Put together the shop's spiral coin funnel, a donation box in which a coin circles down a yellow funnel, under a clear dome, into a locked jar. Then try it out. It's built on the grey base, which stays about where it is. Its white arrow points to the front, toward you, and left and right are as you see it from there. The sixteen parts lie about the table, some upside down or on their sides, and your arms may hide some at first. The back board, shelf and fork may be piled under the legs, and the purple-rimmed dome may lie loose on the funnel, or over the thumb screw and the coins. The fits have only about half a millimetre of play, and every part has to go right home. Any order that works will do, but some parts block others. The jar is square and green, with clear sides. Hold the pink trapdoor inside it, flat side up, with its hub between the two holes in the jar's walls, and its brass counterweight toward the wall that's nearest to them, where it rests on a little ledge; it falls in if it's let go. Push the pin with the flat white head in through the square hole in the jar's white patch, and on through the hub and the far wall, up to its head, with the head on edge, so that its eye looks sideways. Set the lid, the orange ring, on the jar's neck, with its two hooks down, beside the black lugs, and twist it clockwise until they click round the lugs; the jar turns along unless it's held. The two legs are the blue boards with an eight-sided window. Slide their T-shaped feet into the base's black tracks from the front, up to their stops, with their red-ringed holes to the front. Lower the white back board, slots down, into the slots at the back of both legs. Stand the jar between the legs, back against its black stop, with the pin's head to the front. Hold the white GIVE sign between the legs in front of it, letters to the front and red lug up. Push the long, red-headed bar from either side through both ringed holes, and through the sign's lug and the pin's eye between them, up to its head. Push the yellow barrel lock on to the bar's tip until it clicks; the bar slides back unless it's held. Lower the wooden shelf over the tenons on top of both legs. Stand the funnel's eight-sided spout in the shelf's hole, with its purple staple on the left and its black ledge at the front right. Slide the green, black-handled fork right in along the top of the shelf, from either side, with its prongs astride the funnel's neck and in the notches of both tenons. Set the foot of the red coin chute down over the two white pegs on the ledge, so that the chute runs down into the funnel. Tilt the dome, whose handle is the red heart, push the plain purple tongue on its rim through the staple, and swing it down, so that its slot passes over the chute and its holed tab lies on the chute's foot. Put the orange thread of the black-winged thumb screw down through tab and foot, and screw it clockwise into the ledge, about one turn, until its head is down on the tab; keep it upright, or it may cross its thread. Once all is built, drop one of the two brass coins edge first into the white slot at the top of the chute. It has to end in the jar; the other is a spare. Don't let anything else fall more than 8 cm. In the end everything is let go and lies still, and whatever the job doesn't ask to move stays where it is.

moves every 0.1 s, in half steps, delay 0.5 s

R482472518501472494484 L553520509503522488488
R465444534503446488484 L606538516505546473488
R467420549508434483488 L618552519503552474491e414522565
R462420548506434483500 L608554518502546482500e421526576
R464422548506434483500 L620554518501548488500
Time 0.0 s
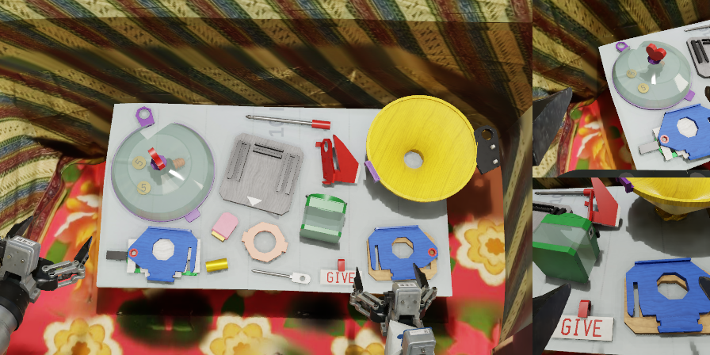C575 R551806294492556583600502508102e572730149 L416768304525555579595501469101e417730157

R462422548508434483500 L630556520501552494500
R466426547508436483500 L633554523502552502500
R468428547506436483500 L633554523503550506500
R485458532503464490500 L635552523503550508500
R502486518504490496500 L635554521503552510500
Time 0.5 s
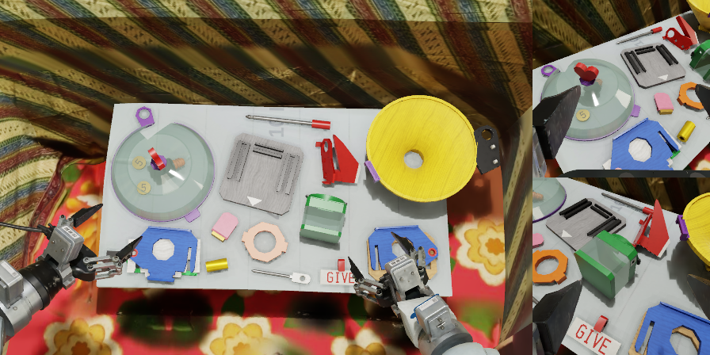C575 R542793301459557571583492555086e597728163 L442777309562545565576488436090e402735170

R498506496 L629550522504552516500
L623548522504550522500
Re509490505 L615544523505548528500
Re509488507 L608542520505548534500
L607540522508550541500
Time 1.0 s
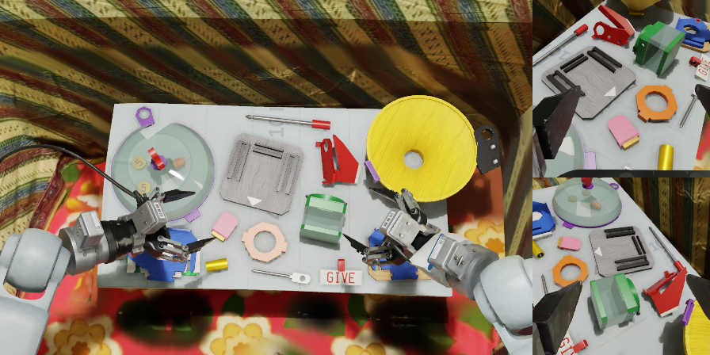C575 R535778310437560550549481585086e619724191 L477791314582547532540491409090e392746202

L609540522508552545500
L568522514504532526500
L521508508501510508500
L490510503
hold
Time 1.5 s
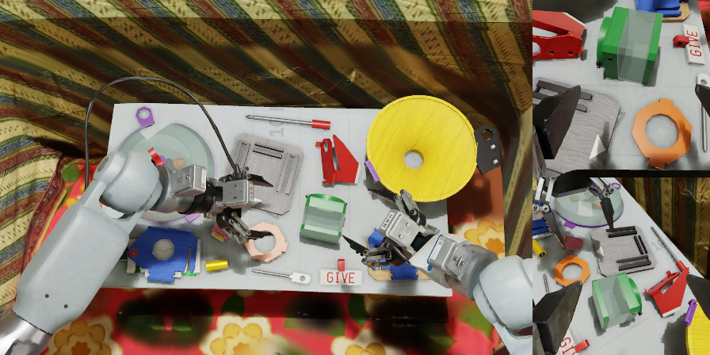C575 R534778310437560549548481585086e620723191 L507804319574567498498499400090e401753241

hold
hold
L502504498
L506508497
L508510499
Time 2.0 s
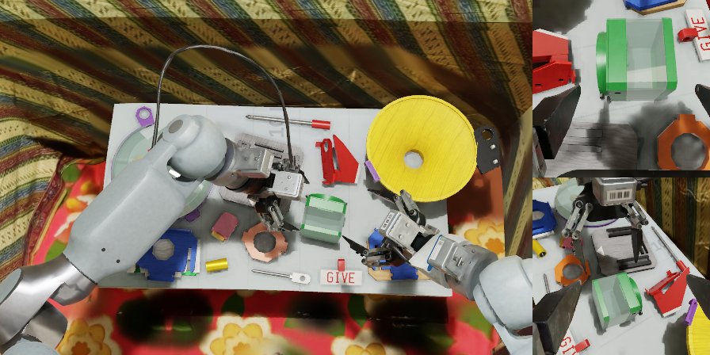C575 R535778310437560549548481585086e620723192 L519807321562578487480500402090e412752262

L510510497e495492511
L510512497e493490511
L506512499
L506510499
L510508499
L510508499
L510510497
L510512497e498496504
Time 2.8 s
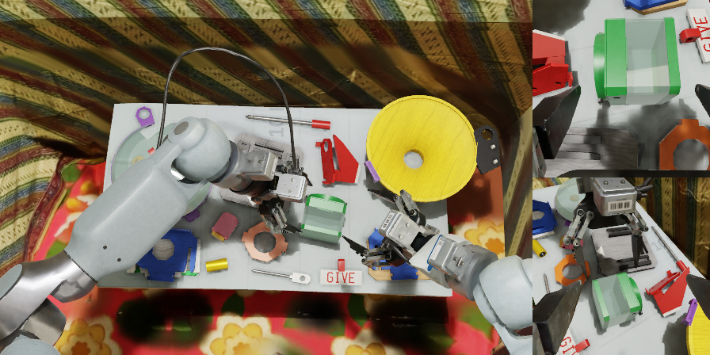C575 R535778310437560549548481585086e620723192 L520810320561578487479500402090e412751263

L512512497e496496504
L508512497500498500500
L508510499
L510510495
L510510497
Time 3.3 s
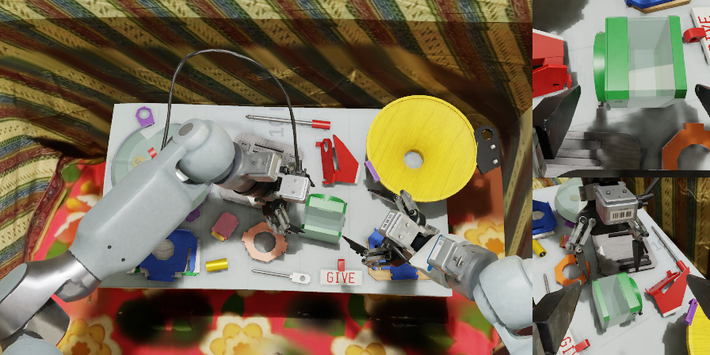C575 R535778310437560549548481585086e620723192 L522812320562578487480500402090e413751263

L510510497
L510512495
L510512495
L510512495
L510510495
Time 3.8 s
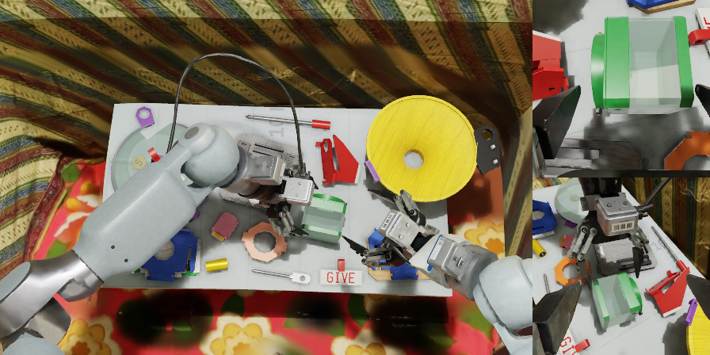C575 R535778310437560549548481585086e620723192 L524814320562578488481500402090e414751264

L508508495
L504504498
hold
hold
hold
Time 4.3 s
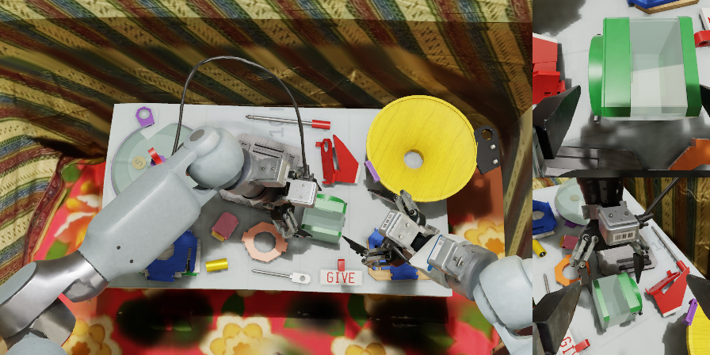C575 R535778310437560549548481585086e620723192 L525817320562578488481500402090e415752263

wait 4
L500500500500500500468
L500500502500500500468
L500500502500500500477
L500500500500500500485
L498500500500500500485
L498500502500500500485
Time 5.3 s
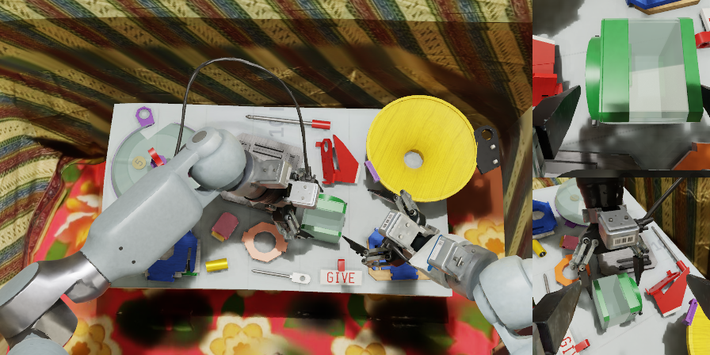C575 R535778310437560549548481585086e620723192 L526817319562578488480500402085e416752263

L500474500
L500448500
L503430506506504501490
L503432510510508503490
L499448510523524512490
L497462512534538519490
L500466516540544522490
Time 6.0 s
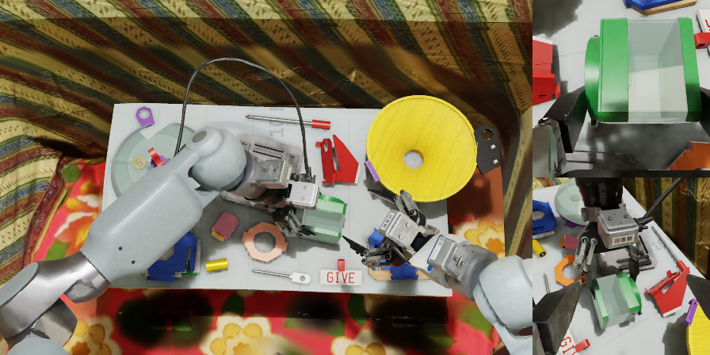C575 R535778310437560549548481585086e620723192 L526815319561578487480499402074e415751264

L498472516543546524490e499440570
L501474510542544520490e494440561
L497476512542542516490
L499480508541542510490
L501482506543542506490
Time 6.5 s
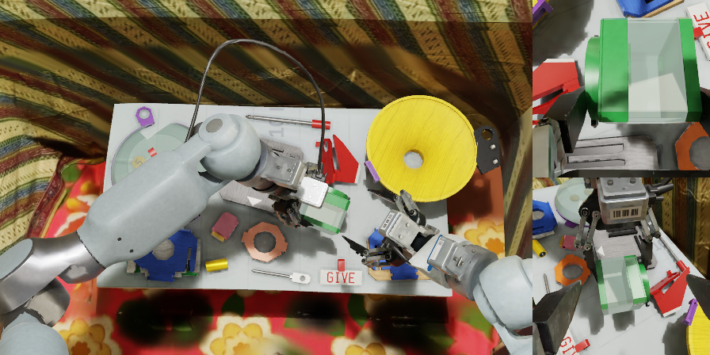C575 R535778310437560549548481585086e620723192 L525804321550586492462514409074e414745273

L500486502544544500490
L502486500546546496490e451472495
L502488496547546489490e438476480
L503488492549548485490
L501496486548550481490
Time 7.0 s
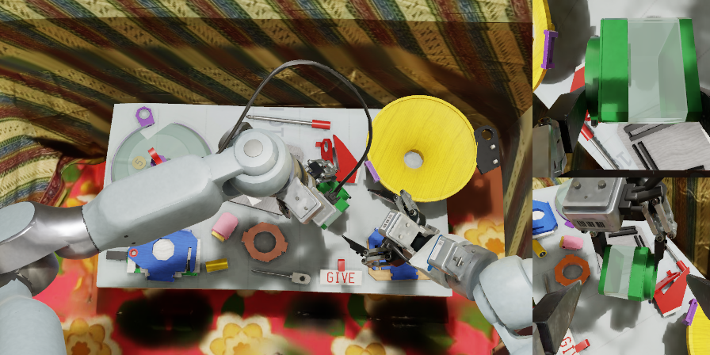C575 R535778310437560549548481585086e620723192 L526799324537592510428535440074e411734283

L502500484548554477490
L496502484542552474490
L493504489534548475490
L488506497522542478490
L486504501514540479490
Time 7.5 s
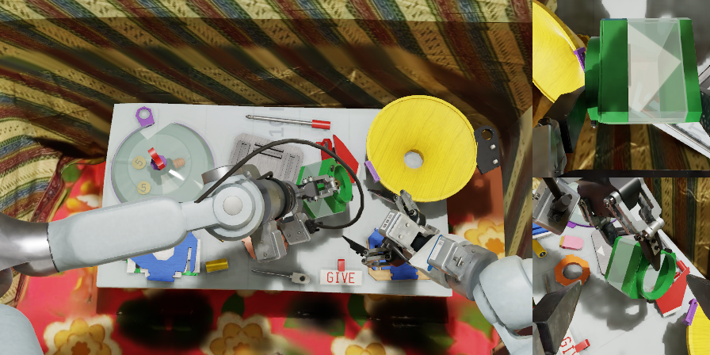C575 R535778310437560549548481585086e620723192 L527795325554578531419558495074e398728279

L483500512502534482490e501494506
L479502516492530485490e511498515
L484494520479528486490
L482494520467528489490
L478490522457530490490
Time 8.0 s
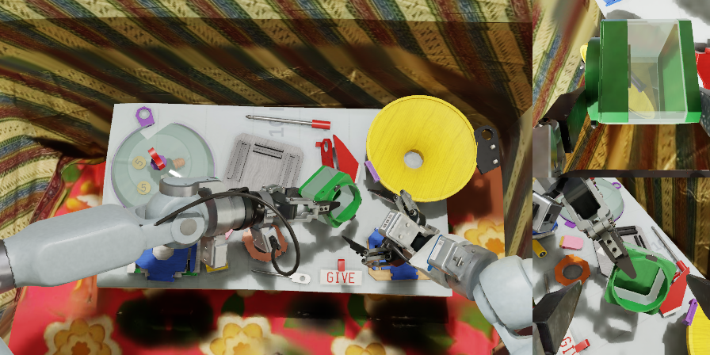C575 R535778310437560549548481585086e620723192 L528793319583552520446569548074e386723272

L474494523449532491490
L479502528472516497490
L485510532494500503490e520486522
L493504509e501486508
L502496504
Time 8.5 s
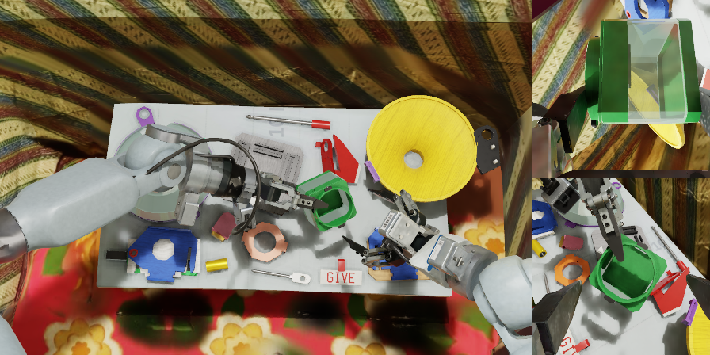C575 R535778310437560549548481585086e620723192 L524791317591538483473585546074e392722279

L502494504
L502494504
L502494504
L502494502
L502494502
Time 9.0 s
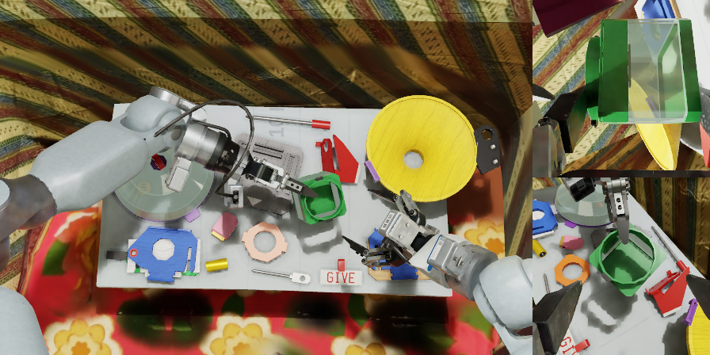C575 R535778310437560549548481585086e620723192 L520792320589532467479592533074e402721288

L502494502
L502494504
L502494504
L502496502
L502496502
L502496502
L500496502
L500496502
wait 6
R496504502
R493506507
R491508507
R491508507
R491510507
R491508507
R491508507
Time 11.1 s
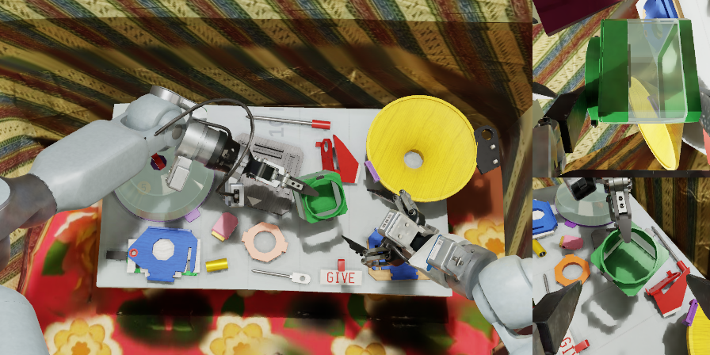C575 R534778310437560549548481585086e620723192 L520791321589531467479592533074e402720288

R491508507
R493508507
R491510507
R491510507e501502512
R490508505e503500510
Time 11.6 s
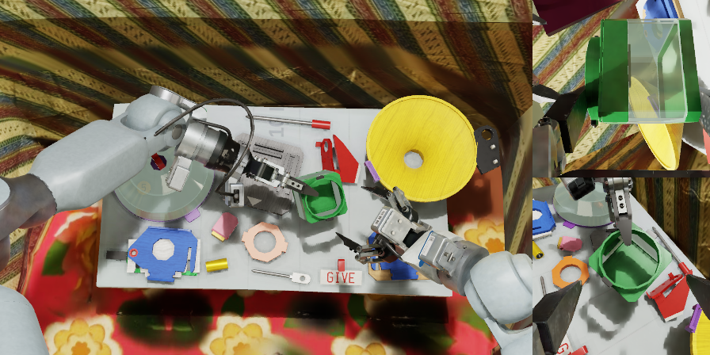C575 R532780312437560549548481585086e619726194 L520791321589531467479592533074e402720288

R492508505500502498500
R491510507
R486506505
R489508507
R491508507
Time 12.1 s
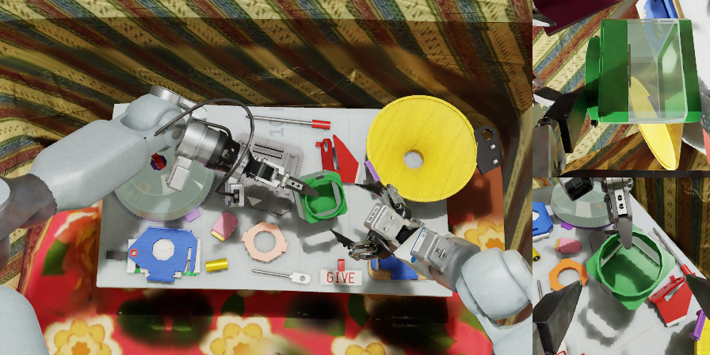C575 R530783314437560549548481585086e618728196 L520791321589531467479592533074e402720288

R493508507
R491508507
R491510507
R490510505e501502510
R491508507e501500512
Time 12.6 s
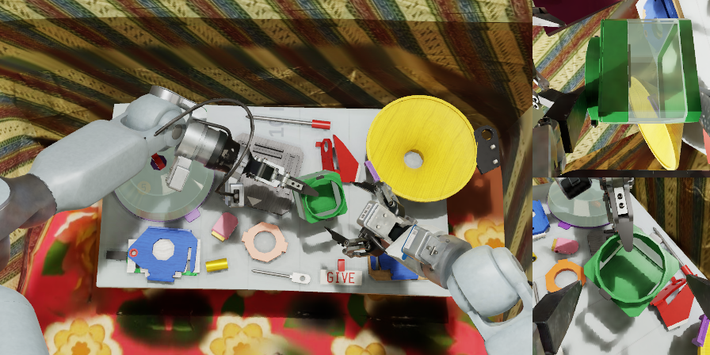C575 R528785315438560550549480585086e617730198 L520791321589531467479592533074e402720288

R491510507
R493508507
R491508507
R491508507
R491508507
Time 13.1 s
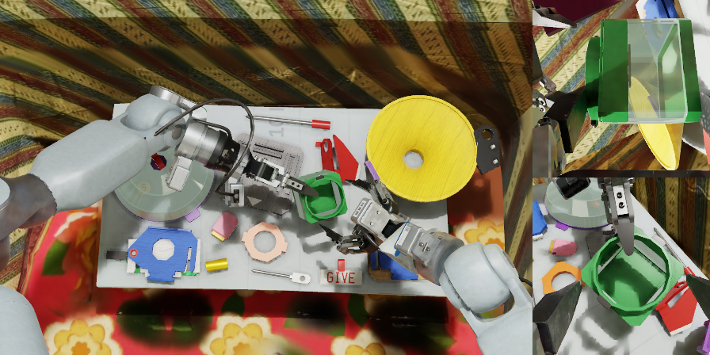C575 R526787317438560550549480585086e616732200 L520791321589531467479592533074e402720288

R494506505
hold
hold
hold
hold
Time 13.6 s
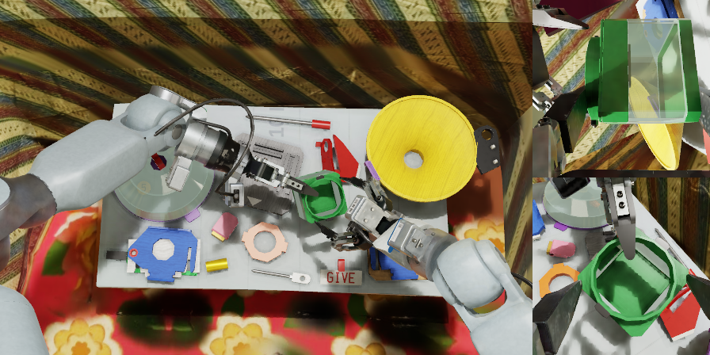C575 R524789318438560550549480585086e616734202 L520791321589531467479592533074e402720288

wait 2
R500500500500500500469
R500500500500500500469
R500500500500500500477
R500500500500500500485
R500500500500500500485
R500500500500500500485
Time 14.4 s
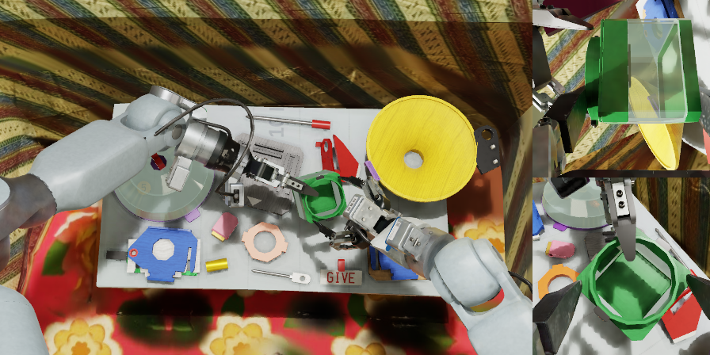C575 R523789319438560550549480585082e615735203 L520791321589531467479592533074e402720288

L500500500500500500515
L500500500500500500515
L500500500500500500512
hold
hold
hold
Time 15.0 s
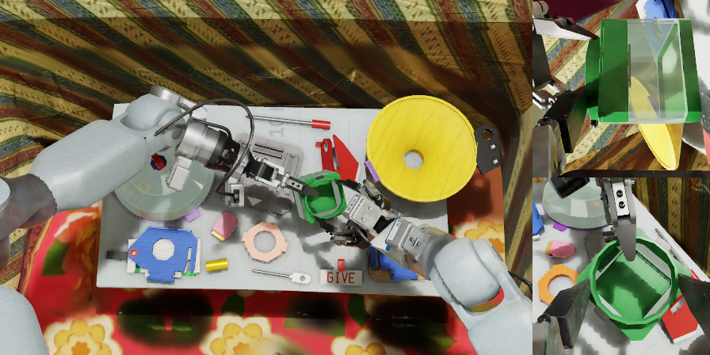C575 R523789319438560550549480585071e615735203 L520791321589531467479592533074e402720288

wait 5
L475492508
L455484516
L450486521
L473494511e493464515
L477496508e498462518
L473496507
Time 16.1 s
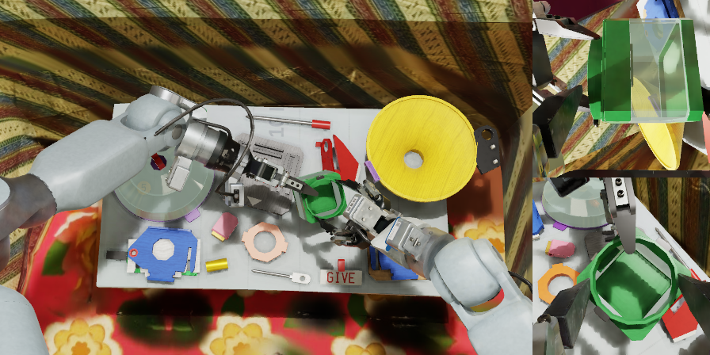C575 R523789319438560550549481585071e615735203 L520790321589531467480592533087e402720288

L475494510
L479498508
L482498504e501472514
Re509490505 L484498504e504466518
Re509490505 L484500504
